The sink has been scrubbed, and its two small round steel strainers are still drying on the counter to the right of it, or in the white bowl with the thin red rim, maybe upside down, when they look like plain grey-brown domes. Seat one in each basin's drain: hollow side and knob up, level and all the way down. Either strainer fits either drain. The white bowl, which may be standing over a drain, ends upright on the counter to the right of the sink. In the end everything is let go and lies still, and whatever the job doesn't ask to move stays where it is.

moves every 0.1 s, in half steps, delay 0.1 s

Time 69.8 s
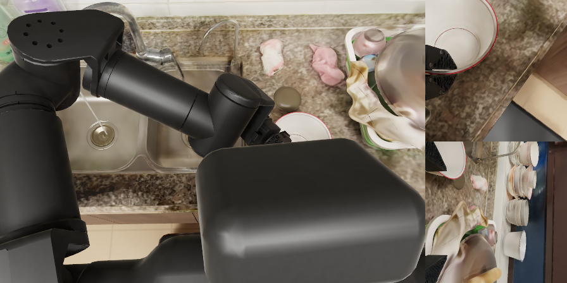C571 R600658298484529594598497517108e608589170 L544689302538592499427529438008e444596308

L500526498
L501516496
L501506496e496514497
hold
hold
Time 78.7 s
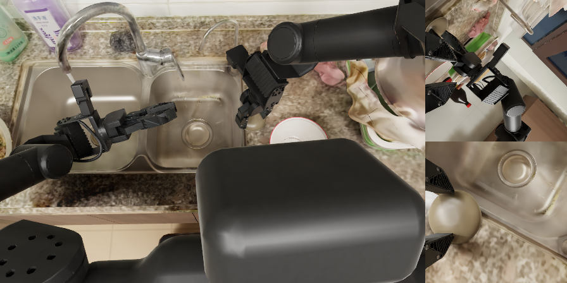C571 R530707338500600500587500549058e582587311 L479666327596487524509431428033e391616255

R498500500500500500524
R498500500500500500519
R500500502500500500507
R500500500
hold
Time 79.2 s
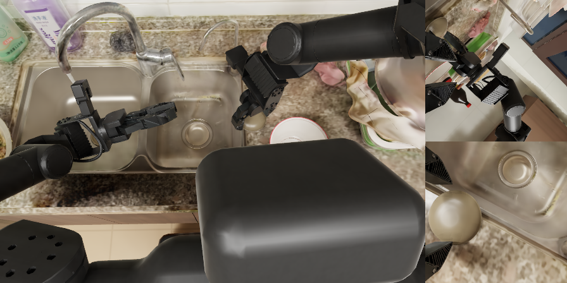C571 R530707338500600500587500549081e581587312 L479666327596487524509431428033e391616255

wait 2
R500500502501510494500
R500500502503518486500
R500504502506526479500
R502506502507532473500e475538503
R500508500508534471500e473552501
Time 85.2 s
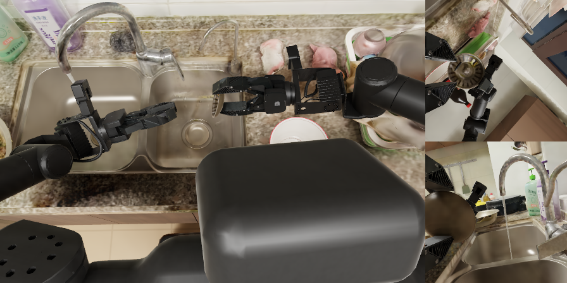C571 R500664332402518501518597482066e622618286 L480667328596488525510431429032e391616256

L588482519500502498493
L592482522
L574484516
L553490510
L538498505
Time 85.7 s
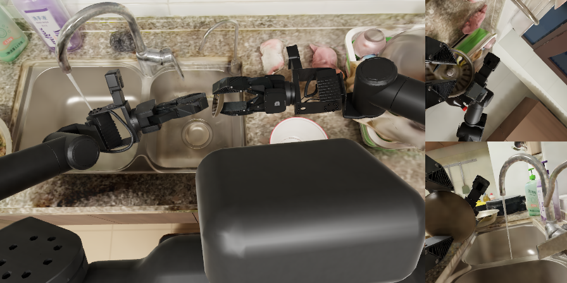C571 R500664332402518501518597482066e622618286 L499664333596488525509430429025e395621262

L533500498e512520502
L517500497e507516497
L507502497
hold
hold
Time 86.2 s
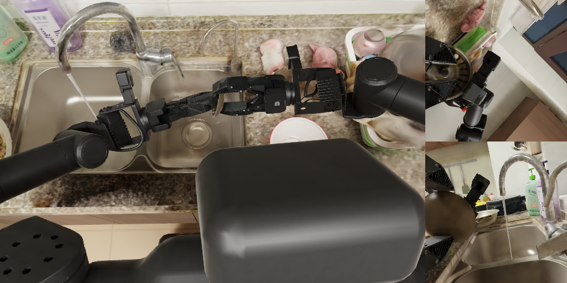C571 R500664332402518501518597482066e622618286 L504664333596487524509431428025e397623263

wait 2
L500500498500500500475
L500500498500500500475
L500500500500500500485
L500500500500500500491
L500500500500500500491
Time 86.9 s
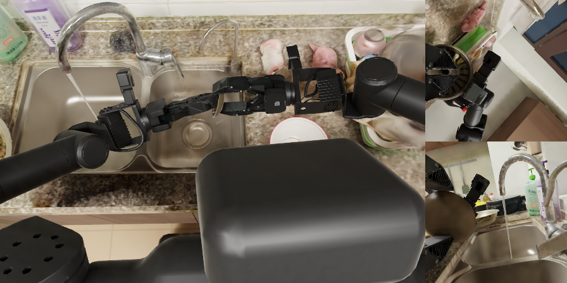C571 R500664332402518501518597482066e622618286 L504664333596487524509431428010e397624263

L500500500500500500491
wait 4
R500500500500500500530
R500500500500500500530
R500500500500500500527
R500500500500500500513
hold
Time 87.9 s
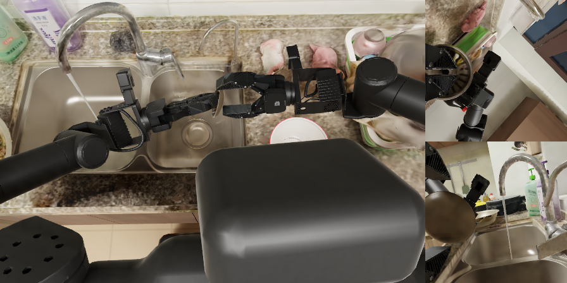C571 R500664332402518501518597482093e622617285 L504664333596487524509431429010e397623262

hold
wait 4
R523496498 L475498501498496510491
R543494498 L448496504496492522491
R560492503 L440506505494488533491
R562490504 L451520501492486539491
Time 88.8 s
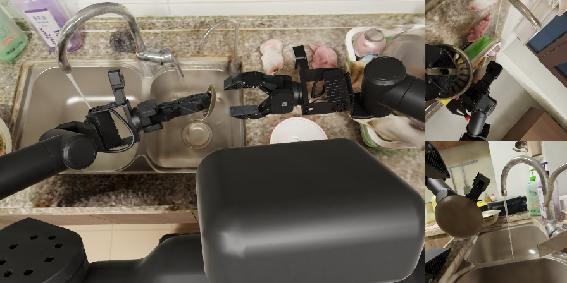C571 R505663331402518500517597482095e624616284 L497666333596500529520430432010e393618259

R554494506 L467534492492486541491
R540496506 L476544489492486541491
R522498504 L482548486492486539491
R509500504 L482550486492486541491
R504500503 L485552485490486541491
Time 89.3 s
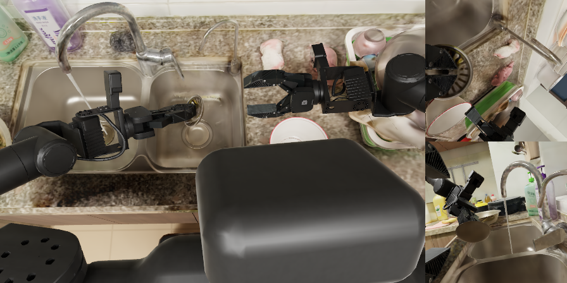C571 R514661332402518501518597482095e628613281 L489678332583538540556440443010e388608252

R504500503 L484550487490486541491
L486550487490486541491
L490550490492486539491
L496550491492486539491
L496554491491486539491
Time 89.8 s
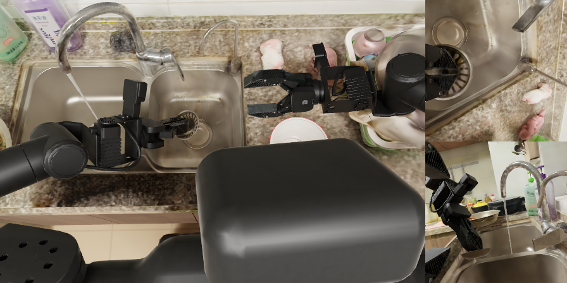C571 R514661332402518501518597482095e628613280 L483694329554571546583464458010e389610255

L500582492491488537491e537564542
L497612493491488537491e551584542
L500616492488488532491
L503602496490490529491
L502574500494492521491
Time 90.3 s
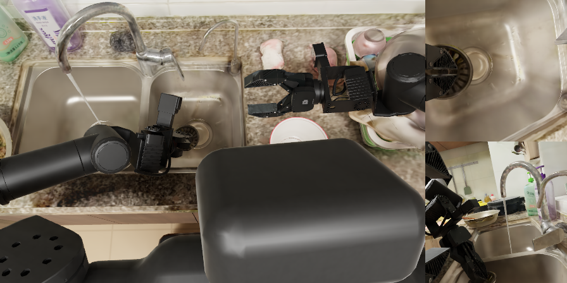C571 R514661332402518501518597482095e628613280 L481718328521587544595492471010e399624265

L501556496495494513491
L498528500497496507491
L500510498
Le501506494
Le500506492
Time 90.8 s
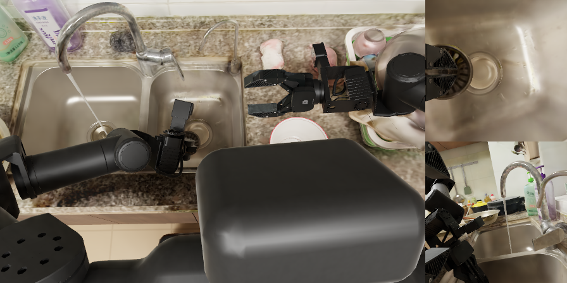C571 R514661332402518501518597482095e628613280 L481727328511590542597500475010e406631270

hold
hold
hold
hold
hold
hold
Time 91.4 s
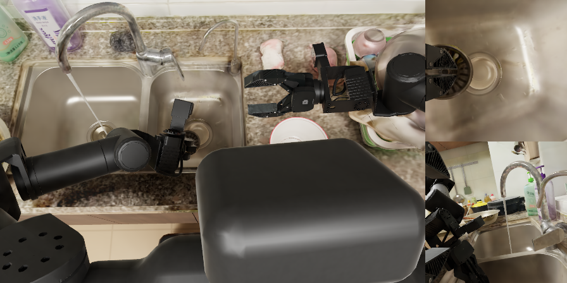C571 R514661332402518501518597482095e628613280 L481727328511590542597500475010e406632269

hold
L505522517
L510544534
L517570550
L519586563
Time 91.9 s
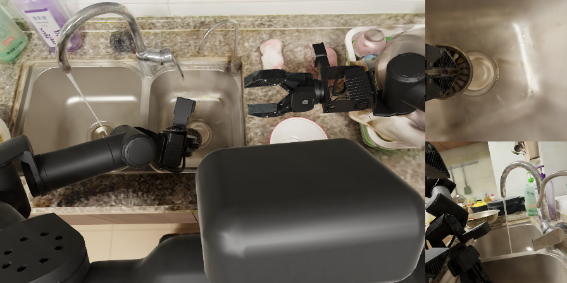C571 R514661332402518501518597482095e628613280 L483733333511590542597500475010e410635271

L517582560
L513570558e565536521
L508554542e553530510
L506544523
L502536513
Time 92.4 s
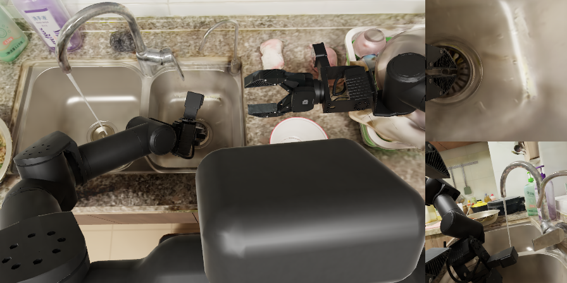C571 R514661332402518501518597482095e628613280 L487751346511590542597500474010e426643277

L502528511
L501526504
L501526504
L502516502
L502506500
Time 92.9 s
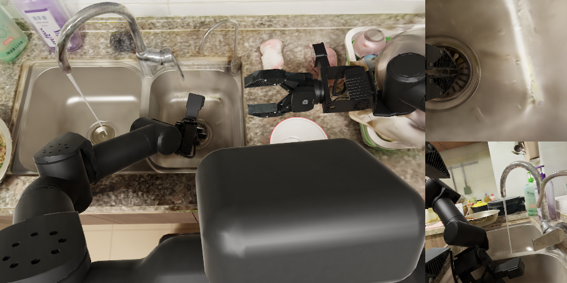C571 R514661332402518501518597482095e628613280 L487758348511590542597500475010e432646278

hold
hold
hold
L503500494
L504500491
L502500492
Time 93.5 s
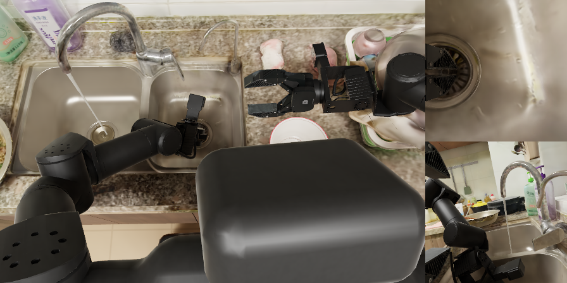C571 R514661332402518501518597482095e628613280 L488758348511590542597500475010e432646278

L496500497
hold
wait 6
L500500500500500500515
L500500500500500500515
L500500500500500500512
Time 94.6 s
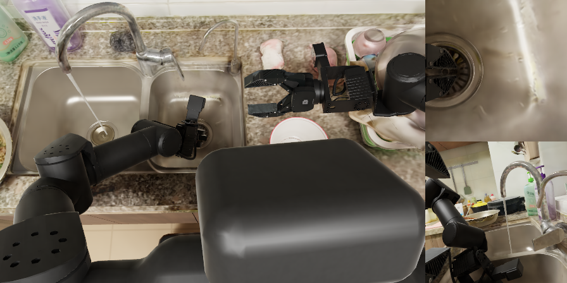C571 R514661332402518501518597482095e628613280 L488758347511590542597500475015e432646278

L500500500500500500505
hold
hold
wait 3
L500478498
L500454498
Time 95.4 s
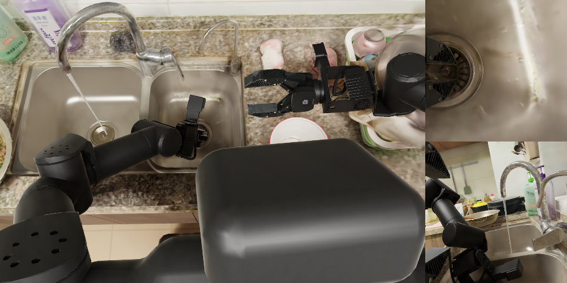C571 R514661332402518501518597482095e628613280 L488758347511590542597500475023e430645278

L496434487
L493426474
L489414451
L489400439
L491392439e432474452
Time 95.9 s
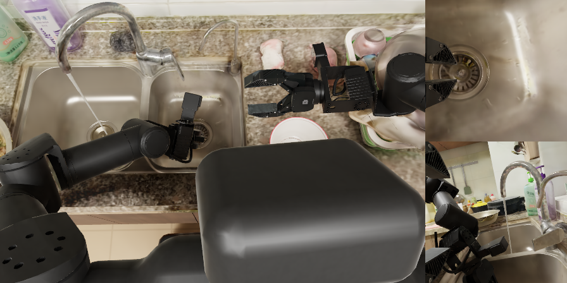C571 R514661332402518501518597482095e628613280 L485740339510590542597501475023e417640274

L494388446e442474454
L500384459
L500382467
L501392482
L503404494
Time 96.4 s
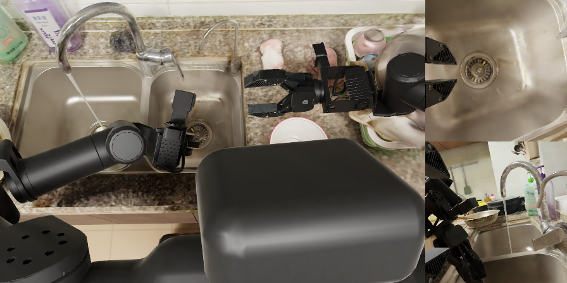C571 R514661332402518501518597482095e628613280 L483712326510591541597500475023e404632266

L502428498
L502446500e493492497
L500472500e497500495
L502492500
hold
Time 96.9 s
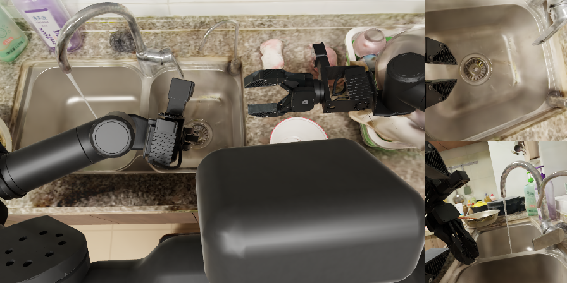C571 R514661332402518501518597482095e628613280 L483698325511590542597500475023e401628266

hold
hold
hold
hold
hold
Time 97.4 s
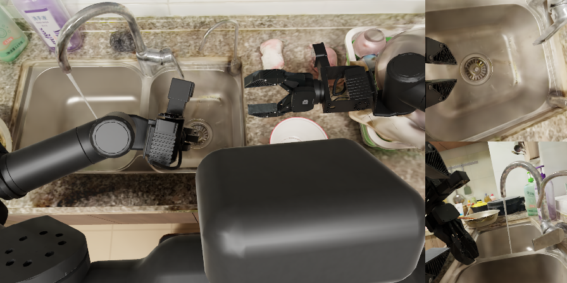C571 R514661332402518501518597482095e628613280 L483698325511590542597500475023e401628266

hold
hold
hold
hold
hold
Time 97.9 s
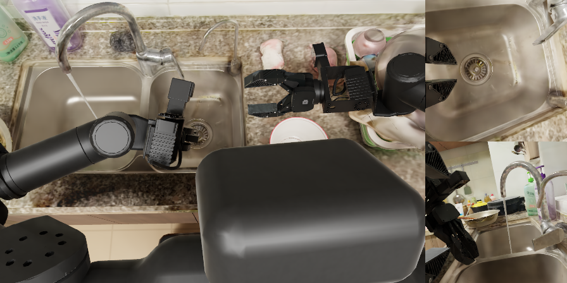C571 R514661332402518501518597482095e628613280 L483698325511590542597500475023e401628266

hold
hold
hold
hold
hold
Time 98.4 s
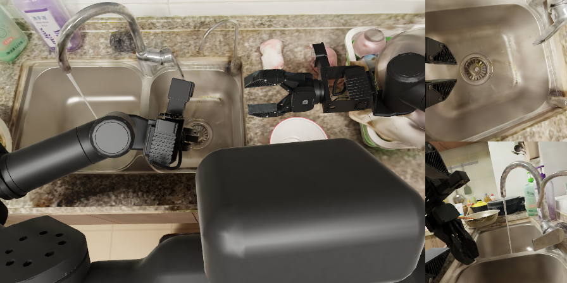C571 R514661332402518501518597482095e628613280 L483698325511590542597500475023e401628266

done
